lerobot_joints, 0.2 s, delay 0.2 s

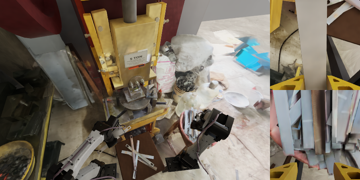R joints -44 115 57 -28 1 -18, 236 -503 652, 5 -5 -100, -43 -90 2, 38. L joints -29 69 49 -69 1 29, 160 187 810, 2 -2 -100, -84 -54 -1, 21. Camera -64 29 1603, 64 -4 -77, -9 -100 -3
{"right_j1.pos": -44.2, "right_j2.pos": 115.3, "right_j3.pos": 56.8, "right_j4.pos": -27.6, "right_j5.pos": 0.6, "right_j6.pos": -18.5, "right_grip.pos": 41, "left_j1.pos": -29.1, "left_j2.pos": 68.9, "left_j3.pos": 48.8, "left_j4.pos": -68.7, "left_j5.pos": 0.6, "left_j6.pos": 28.6, "left_grip.pos": 22}

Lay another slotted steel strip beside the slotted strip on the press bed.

{"right_j1.pos": -44.2, "right_j2.pos": 115.3, "right_j3.pos": 56.8, "right_j4.pos": -27.6, "right_j5.pos": 0.6, "right_j6.pos": -18.5, "right_grip.pos": 41, "left_j1.pos": -14.8, "left_j2.pos": 71.5, "left_j3.pos": 54.4, "left_j4.pos": -71.7, "left_j5.pos": 0.6, "left_j6.pos": 23.3, "left_grip.pos": 0}
